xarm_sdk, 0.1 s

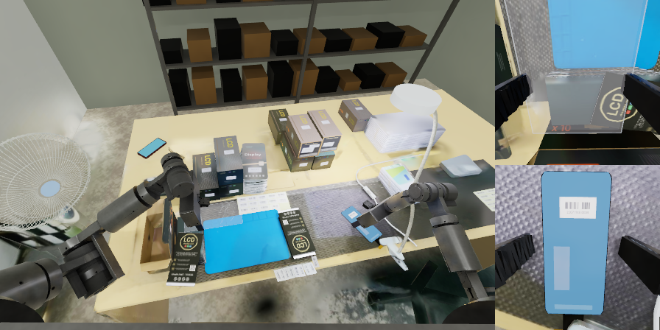R 551 -477 27, 23 14 -96, 52 -85 0, 84. L 507 170 124, 2 -11 -99, -98 -17 0, 89. Base. Camera 62 -4 891, 68 0 -74, 0 -100 0
right.set_servo_cartesian([551.5, -476.8, 26.8, -179.9, -15.8, 31.4])
right.set_gripper_position(746)
left.set_servo_cartesian([506.9, 170.3, 123.6, 179.9, -6.3, -79.9])
left.set_gripper_position(789)
base.move(0.0, 0.0, 0.0)

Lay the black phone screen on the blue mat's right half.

right.set_servo_cartesian([548.8, -477.0, 20.5, -179.9, -15.8, 31.5])
right.set_gripper_position(679)
left.set_servo_cartesian([507.0, 170.3, 123.6, 179.9, -6.2, -79.9])
left.set_gripper_position(690)
base.move(0.0, -0.2, 0.0)
